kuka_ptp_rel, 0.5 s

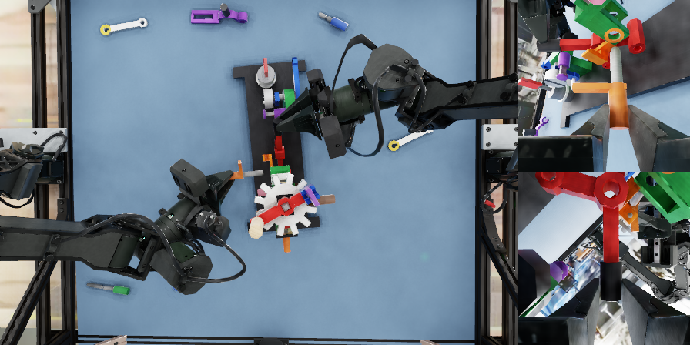R joints -24 110 36 60 -38 -142, 79 -23 115, -27 94 -19, -71 -6 70, 16. L joints -24 102 46 0 -53 8, -20 80 80, 59 -64 -50, -68 -6 -73, 14. Camera 4 2 697, -2 3 -100, 0 -100 -3

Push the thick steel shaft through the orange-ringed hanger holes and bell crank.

R: PTP_REL {A1 0.63, A2 0.54, A3 0.10, A4 0.95, A5 0.24, A6 1.60}
R: GRIP(0.0)
L: GRIP(0.0)
